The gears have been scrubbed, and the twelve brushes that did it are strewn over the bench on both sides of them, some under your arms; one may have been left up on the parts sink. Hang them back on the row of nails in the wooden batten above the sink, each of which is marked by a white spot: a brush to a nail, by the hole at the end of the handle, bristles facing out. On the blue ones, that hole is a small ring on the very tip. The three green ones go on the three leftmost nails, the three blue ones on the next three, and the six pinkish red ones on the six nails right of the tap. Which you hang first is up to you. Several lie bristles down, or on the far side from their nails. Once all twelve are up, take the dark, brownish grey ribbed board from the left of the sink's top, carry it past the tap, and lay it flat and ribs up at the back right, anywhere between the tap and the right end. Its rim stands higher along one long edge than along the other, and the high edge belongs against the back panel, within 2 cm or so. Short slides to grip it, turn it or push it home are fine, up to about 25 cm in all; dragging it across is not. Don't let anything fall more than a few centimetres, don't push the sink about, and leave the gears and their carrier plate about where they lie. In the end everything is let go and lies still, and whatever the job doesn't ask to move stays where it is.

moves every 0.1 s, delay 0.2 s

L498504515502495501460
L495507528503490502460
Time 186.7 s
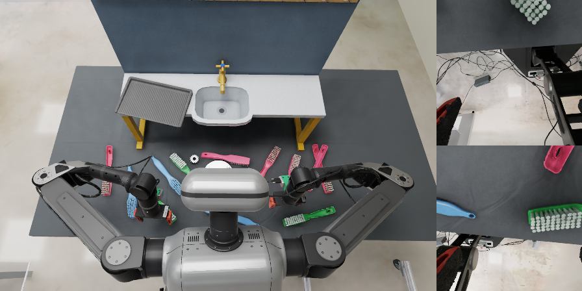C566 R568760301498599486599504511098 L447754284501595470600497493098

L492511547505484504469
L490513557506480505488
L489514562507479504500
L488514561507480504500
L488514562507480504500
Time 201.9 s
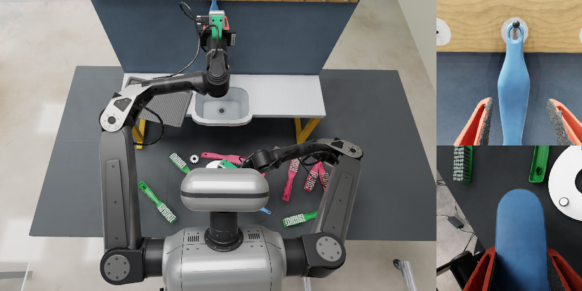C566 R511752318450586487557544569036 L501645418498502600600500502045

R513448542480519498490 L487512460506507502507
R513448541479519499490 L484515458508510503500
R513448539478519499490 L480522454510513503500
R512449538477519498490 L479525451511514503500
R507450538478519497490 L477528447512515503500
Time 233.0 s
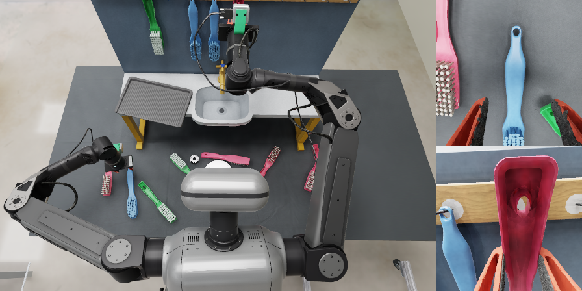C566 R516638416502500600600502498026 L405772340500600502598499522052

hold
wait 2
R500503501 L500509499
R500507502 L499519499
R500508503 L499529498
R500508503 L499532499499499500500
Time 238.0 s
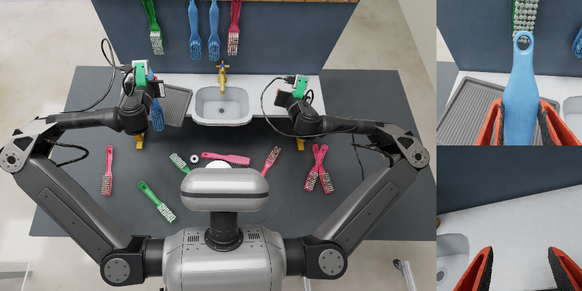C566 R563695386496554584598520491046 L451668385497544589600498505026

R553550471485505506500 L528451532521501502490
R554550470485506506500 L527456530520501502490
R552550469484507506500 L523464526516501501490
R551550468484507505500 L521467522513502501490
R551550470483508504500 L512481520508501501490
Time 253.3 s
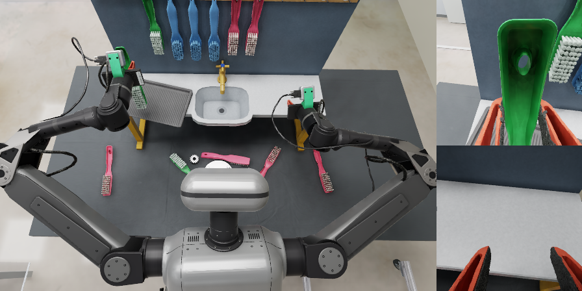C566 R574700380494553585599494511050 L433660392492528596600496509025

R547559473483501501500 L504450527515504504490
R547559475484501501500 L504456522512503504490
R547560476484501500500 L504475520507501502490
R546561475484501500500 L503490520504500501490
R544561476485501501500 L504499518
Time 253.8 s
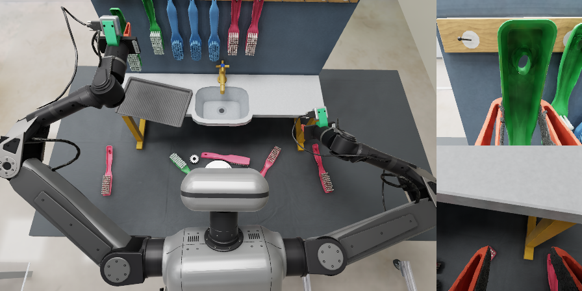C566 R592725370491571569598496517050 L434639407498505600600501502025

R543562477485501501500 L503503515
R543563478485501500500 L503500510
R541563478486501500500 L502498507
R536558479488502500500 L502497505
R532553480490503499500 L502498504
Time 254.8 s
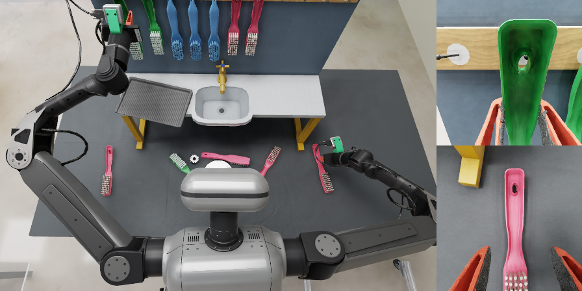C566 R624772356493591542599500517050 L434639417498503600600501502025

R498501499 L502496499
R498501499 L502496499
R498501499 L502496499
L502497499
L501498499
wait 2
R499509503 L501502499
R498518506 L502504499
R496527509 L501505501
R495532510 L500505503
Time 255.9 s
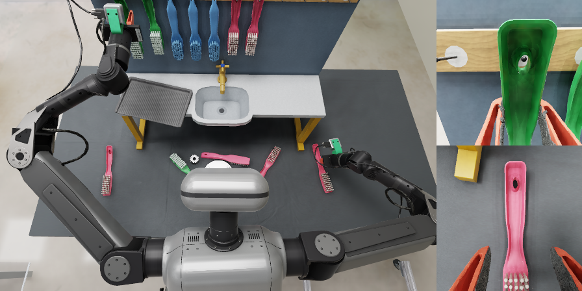C566 R624775356493591541598500517050 L435639417498502600600502502025

R494532510 L500504504
R494530509 L501502504
R495523507 L500500504
R496517506 L499501504
R498511504 L499501504
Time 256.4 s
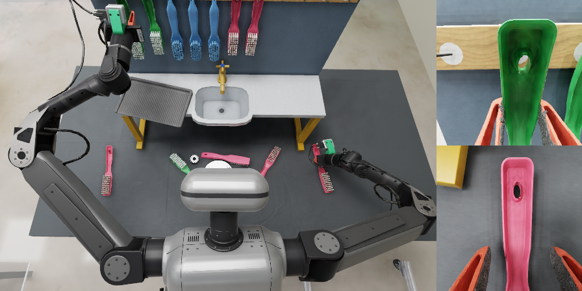C566 R623788361493591541598500517050 L435640418498502600600503502025

R499508503 L500501504
R500504502500500500460 L500500505
R500502501500500500460 L500501505
R501500500500500500463 L500501503
R501500500500500500475
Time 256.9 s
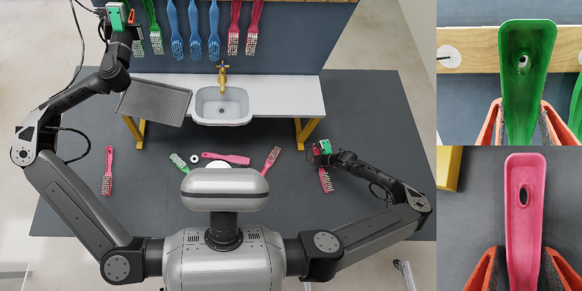C566 R622792363493591541598500518031 L435639419498502600600502502025

R501500500500500500475
R501500500500500500475
R501492500 L500501503
R501485500 L500502506
R495472499501499501490 L500503509
R493461501504498501490 L500504510
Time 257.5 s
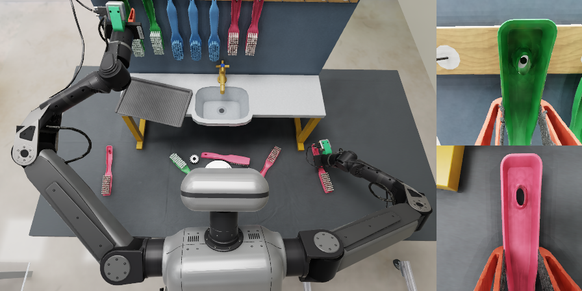C566 R621792363492591540598500518026 L435640421498502600600502502025

R487450498508498502490 L500504508
R484444493511498502490 L500504506
R482440491515498502490 L501502503500501500521
R482438490517498501490 L501501501500500500521
R480437492518498501490 L499500496500500500518
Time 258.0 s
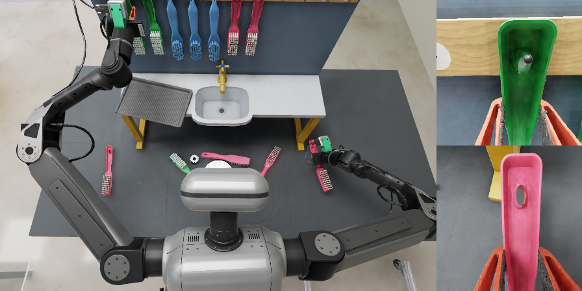C566 R612773360486586549597503523026 L435641424499502600600502501026

R479438494519499501490 L500500491
R477438500520500502490 L500500479
R475438503520500502490 L497500469
R474438509521500502490 L488512468496499499515
R473437513521501502490 L481527470493498498515
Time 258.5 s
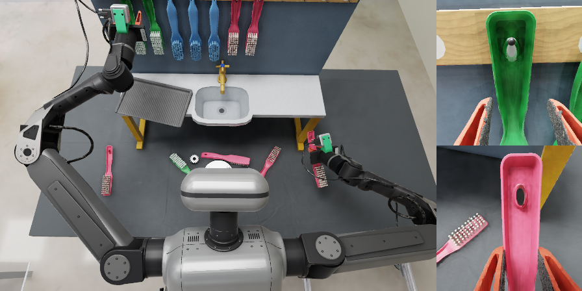C566 R599745358481567572597499526026 L437643420500502600600503500045

R474438518521502502490 L475541469489498497509
R469438522521500503490 L474549466487499497500
R467439524520500503490 L472554464486499498500
R467440525519501503490 L471554463485499499500
R466439527519500503490 L472554463485499499500
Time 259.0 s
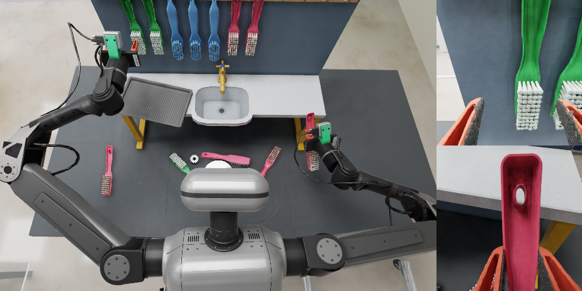C566 R588717366483539591598495520026 L430658404500517599600501500060

R464439527518500503490 L473553462485498498500
R465440528517501503490 L473555461485498498500
R464440529517502503490 L473554461485499499500
R463440529517502502490 L473554461484498499500
R462441528516502502490 L473554460484498498500
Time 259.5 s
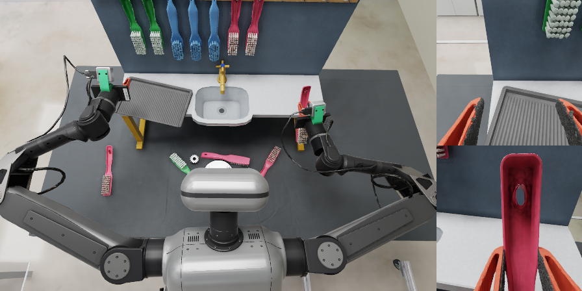C566 R576691378487512599599495513026 L419683387500540591600500500060

R462441527516502503490 L475554460485498499500
R462441526516502503490 L474554459485498498500
R462441526515502503490 L475554459484498498500
R462441526515502503490 L475553459484498498500
R465443524515502502490 L476553459485498498500
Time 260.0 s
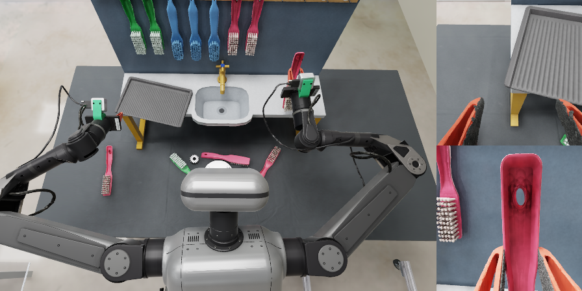C566 R562666393495486599600497505026 L408709369499562578600499501060

R467447522514502502490 L477553458485498498500
R472454518513501502490 L477553457484498498500
R475459515511500501490 L478552457484499498500
R484478517507499500490 L477552457484498498500
R492492519503499500490 L476552458484497498500
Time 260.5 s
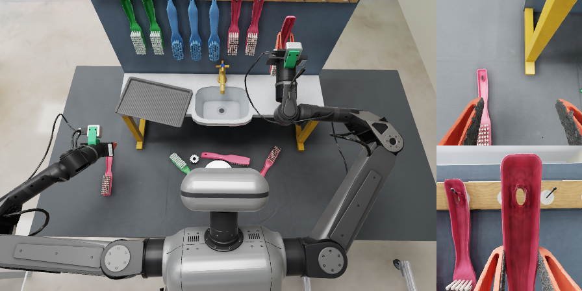C566 R550643405501465594600500499026 L398734350501580560600498502060

R498502518 L476553458484497499500
R500504515 L477553458484497500500
R498503510 L479548462486497500500
R499501508 L481543467488497500500
R499500505 L485535474490497500500
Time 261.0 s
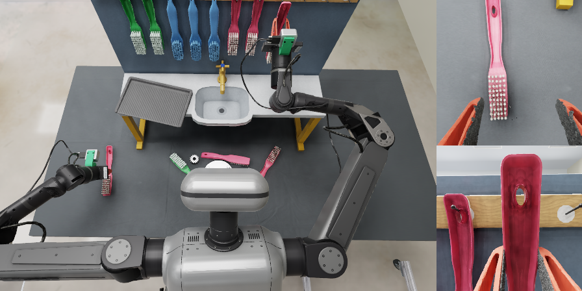C566 R548640413500461592600500500026 L387759332500592538600498504060

R499499504 L488529479492497501500
R499499503 L494516489496499501500
R499499503 L499506496
L501501500
hold
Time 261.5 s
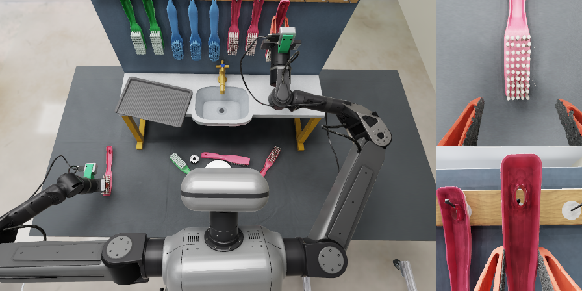C566 R547640416500462592600500500026 L381773322498596526600500508060

R500498499
R500498499
hold
hold
hold
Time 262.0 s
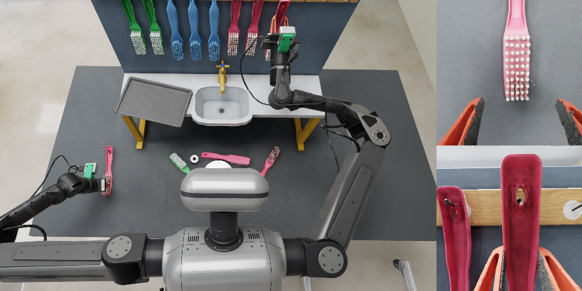C566 R547640416500461592600500500026 L382773323498596526600500508060

L500510500
R500501500 L499520501
R500502502 L500528503500499500500
R500502503 L501531505
R500502504 L502530506
R500501504 L502528506
R500501504 L501522505
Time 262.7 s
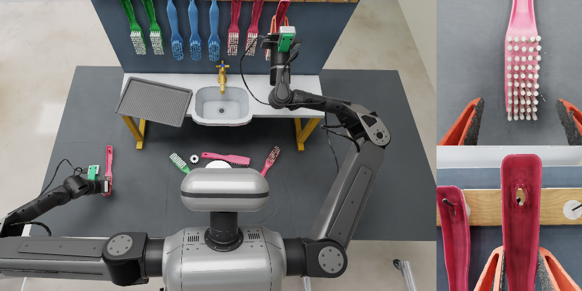C566 R547641417500461592600500500026 L381783324498596527600500509060

R500500504 L501517504
R500500504 L501510503
R499500504 L501507502
R500500504 L500503501500500500460
R500501504 L500502501500500500460
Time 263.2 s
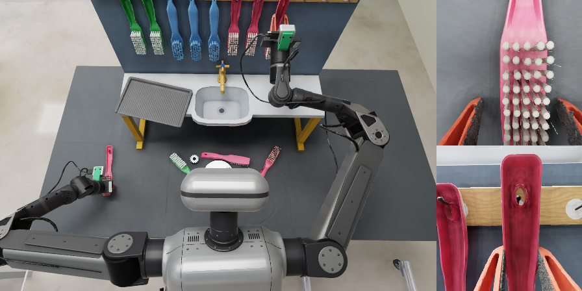C566 R548641418500461592600500500026 L381792326498596526600500509060

R500501503 L502501500499500499460
L503501500499500499466
L503501500500500499466
L503501500500500499466
L502502500
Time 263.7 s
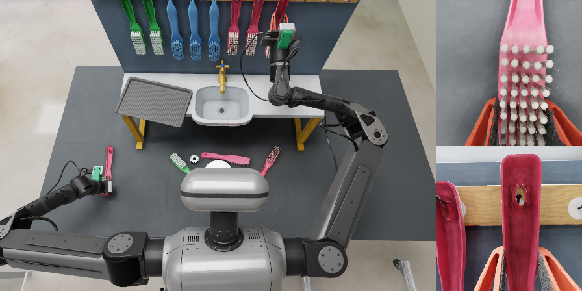C566 R548641420500461592600500500026 L380792327498596527600500509035

L502501500
L502501500
L502501500
R500500503 L502494500
R499501506 L502486500
R500503509 L511476502500503499490
R499504510 L518468505502506499490
R499505508 L530464507504510500490
R499504506 L537463507505514502490
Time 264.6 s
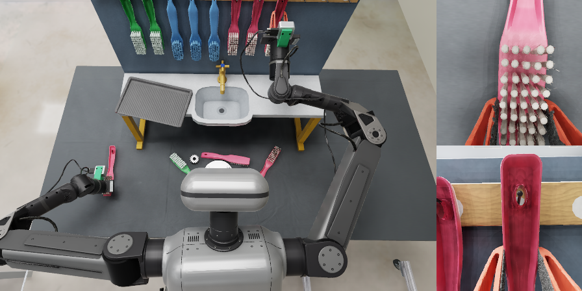C566 R548641422500461592600500500026 L385788326501597525600498506035

R499503503500500500522 L546462507507519503490
R500501501500500500522 L550461507508522504490
R500501496500500500518 L554462505509523504490
R500503492 L556462506511523504490
R501505480 L556462505512523504490
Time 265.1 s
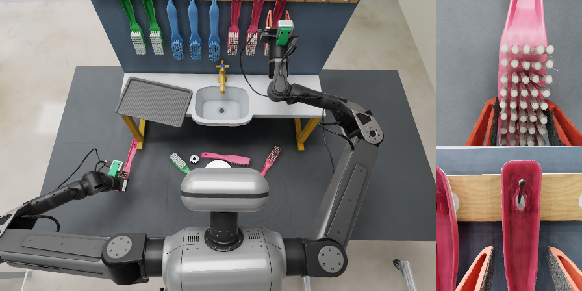C566 R547642424500461592600500500045 L406772327505595531597502477035

R503507471 L556462506512523503490
R499516470493499503508 L555460507513521502490
R493524473486497506508 L555459509514520501490
R486525476479496509505 L554457511513518500490
R483520477477496510500 L553456513513516500490
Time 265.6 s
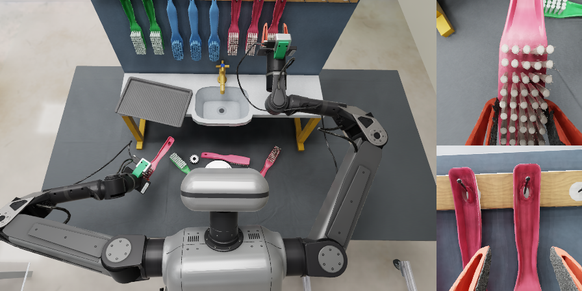C566 R544647413499466594600503502051 L433755328514589544582514445035

R480516475475498511500 L552454516512513500490
R474517472473498511500 L551454517511512500490
R471516470473499511500 L549455523509509502490
R471515470473500511500 L546457525506505503490
R471517469472502511500 L546458531503500504490
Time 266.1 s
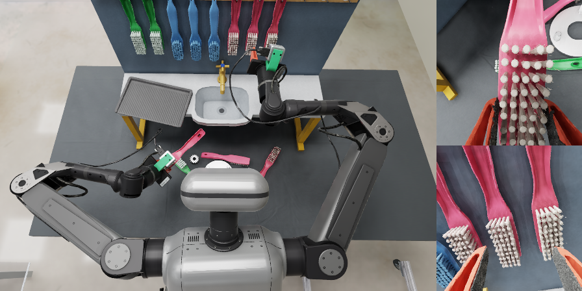C566 R536663402498513599597525499054 L457735334524581554569525432035

R471518469472504511500 L545459533501496505490
R469519468472505511500 L542464532499494505490
R468521467471506510500 L538469529498494505490
R469523466471508510500 L528476523498494505490
R469524466470508510500 L522480519498495505490
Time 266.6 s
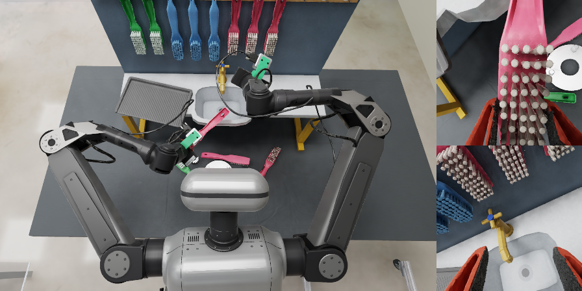C566 R524675388496560580588540474054 L478719347516583553571528435035

R471523469472507509500 L511488511499497503490
R474521472475507508500 L504493506
R479518477480505506500 L498496502
R483515482484504505500 L497496502
R491510489490502503500 L497496502
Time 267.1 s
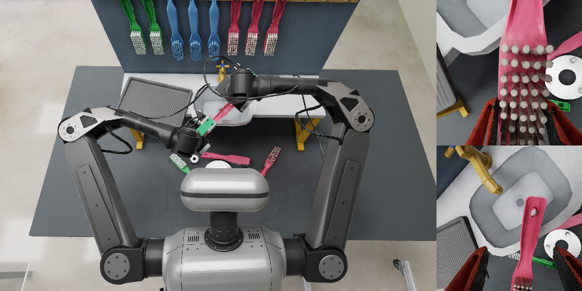C566 R511686373492589545576535444054 L486714353509586550573529438035

R497505495496501501500 L497496502
R500502498 L498496502
R500501498 L498497502
R500501498 L498499501
R500501498
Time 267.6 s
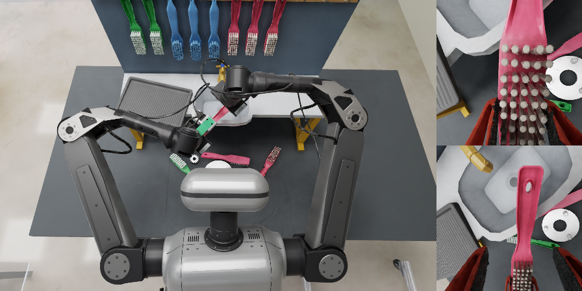C566 R508688370490593536572532439054 L485713353508586551573530438035

hold
hold
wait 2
R502510503
R503520506
R504529509499501500500
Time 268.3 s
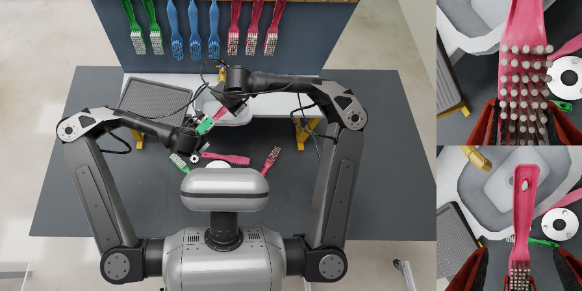C566 R507689370490593535572531438054 L485713353508585551573530439035

R504533510
R503532511
R501530510
R500523508
R500517506
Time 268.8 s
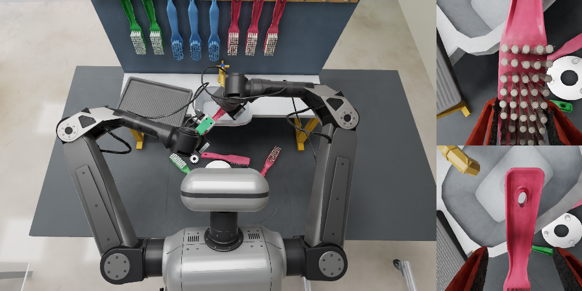C566 R508702373490593534572530438054 L485713353508585551573530439035

R500511505
R501507504
R501503503500501501460
R501500503501501501460
R501499503501501500460
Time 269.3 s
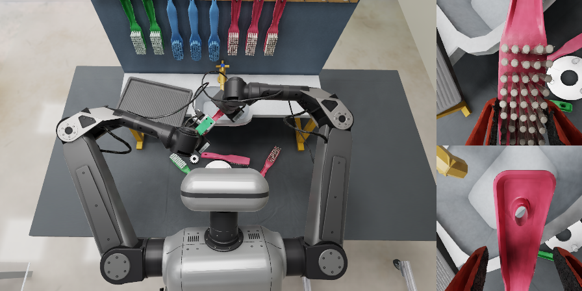C566 R508708375490594533572530437047 L485713353508585551573530439035

R502500502500500500474
R502500502500500500474
R502499502500501500474
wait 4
L500500500500500500526
L500500500500500500526
L501500500500500500522
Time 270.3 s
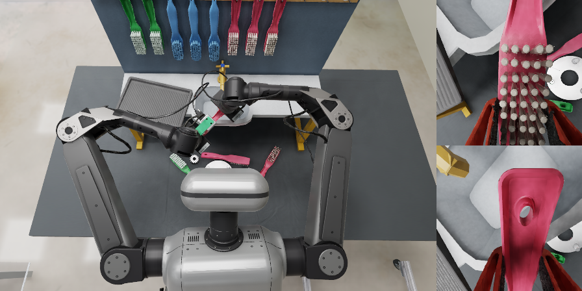C566 R507708376490594533572530437026 L485713354508585551573530438036

L501500500500500500505
hold
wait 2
L500494496
L499488493
L498476488
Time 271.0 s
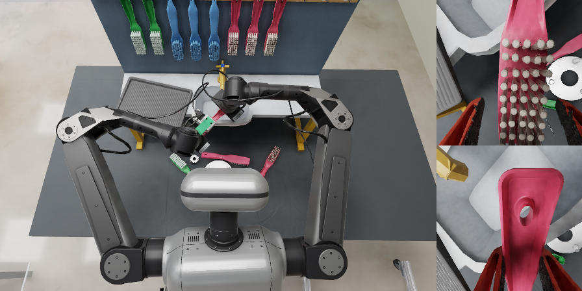C566 R508708376490594533571530437026 L485712353508586551573530439059

L498469483
R508493508506499497490 L496482484497508501491
R517485517512499494490 L494499487493516502491
R528473526518497491490 L492520491490520503494
R535463530521495489490 L493530494490521504500
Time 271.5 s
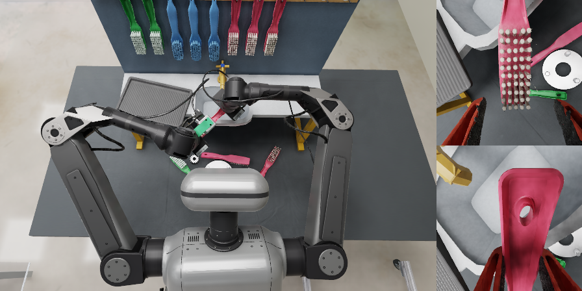C566 R509707378492592538573531439026 L484703347510587548567530432054

R539455528522494488490 L496541494490524506500
R539452524521493489490 L497544493491526507500
R539449520521492489490 L498547493492526508500
R540448518521492489490 L498549492494526508500
R540447516522492488490 L499551491494526509500
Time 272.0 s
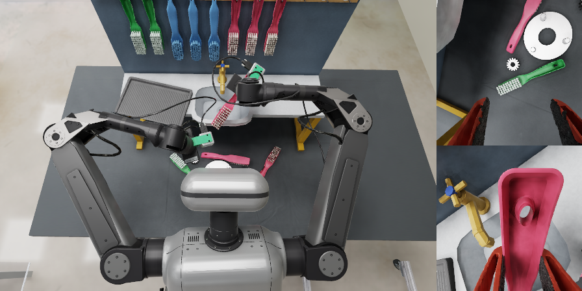C566 R525690390502574567586533461026 L482720343516594529525524406051

R540447516522493488490 L500551490494526509500
R540448515522494488490 L501551491494527508500
R540448515521494488490 L501551491494528507500
R539449514521494487490 L500551491493527507500
R541448513522495488490 L500551491493527507500
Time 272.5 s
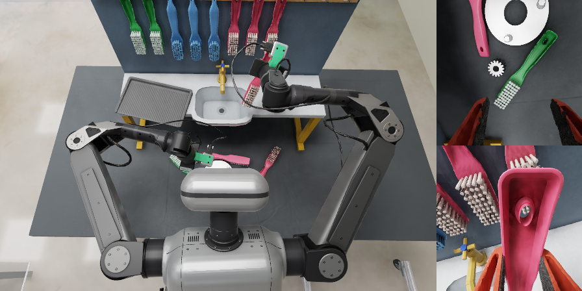C566 R542666398503544590597521486026 L480744340511598514474517405051

R539452512521496489490 L501547491494524507500
R538455511519497490490 L501544491495521506500
R532462513515498492490 L503536492496515504500
R528467515512500495490 L503531492497509503500
R518483519507501498490 L503517495499504501500
